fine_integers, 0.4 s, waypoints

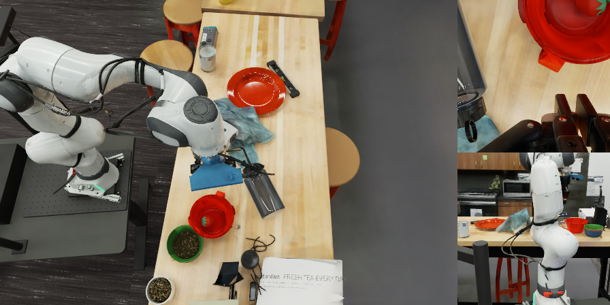R 513 -202 202, 5 -5 -100, -100 -6 -5, 12. Camera 527 -544 1040, 3 45 -89, 100 -8 0
51276,-20155,20152,-22831,21523,-1140,1180

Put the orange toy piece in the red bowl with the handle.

50129,-26639,19915,-20777,23502,-194,0
